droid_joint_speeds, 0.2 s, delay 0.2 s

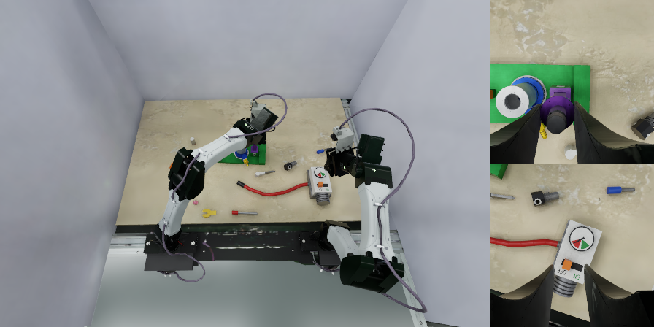R joints -12 53 56 -52 -23 -24, 240 -305 215, 68 25 -69, 35 -94 -1, 30. L joints -46 124 111 -40 -29 -32, 418 -37 143, 71 -5 -71, -8 -100 -1, 34. Camera -163 8 966, 48 0 -88, -1 -100 -1

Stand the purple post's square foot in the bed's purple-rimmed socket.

[0.00, 0.00, 0.00, 0.00, 0.00, 0.00, 0.66, 0.00, 0.00, -0.07, 0.07, -0.01, 0.00, 0.76]
